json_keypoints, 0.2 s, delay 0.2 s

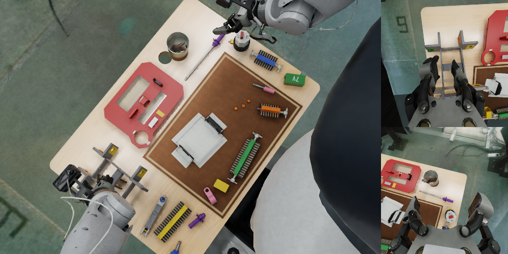R 454 -349 219, 77 20 -60, 27 -96 2, 121. L 453 271 129, 53 -3 -85, -3 -100 1, 27. Camera 224 105 1109, 10 -14 -98, -80 -60 0
{"right": {"points": [360.9, -373.2, 290.9, 435.1, -281.1, 217.6, 472.6, -416.6, 220.3]}, "left": {"points": [389.7, 274.6, 230.6, 452.2, 247.5, 129.1, 453.8, 294.6, 128.4]}}

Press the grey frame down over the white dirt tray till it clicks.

{"right": {"points": [361.1, -373.2, 291.1, 435.2, -281.2, 217.7, 472.7, -416.7, 220.4]}, "left": {"points": [395.4, 277.5, 209.0, 450.0, 253.6, 102.3, 450.3, 300.1, 102.2]}}
